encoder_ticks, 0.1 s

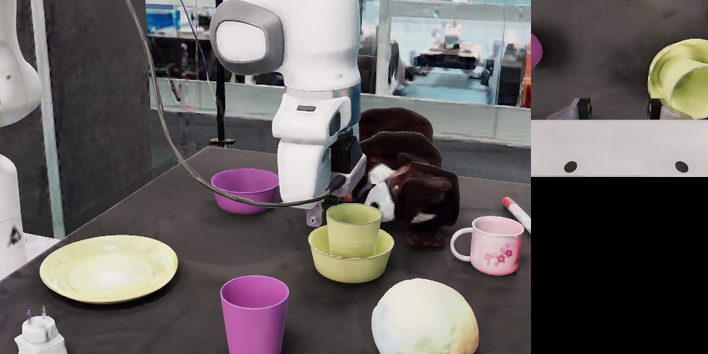R joints -2 11 -6 -112 5 126 35, 601 -73 138, 2 4 -100, 0 100 4, 53. Camera 844 -886 482, -35 87 -34, 93 37 0
2024,2170,1982,775,2108,3480,2443,53

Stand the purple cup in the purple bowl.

2009,2147,1956,754,2044,3471,2432,53
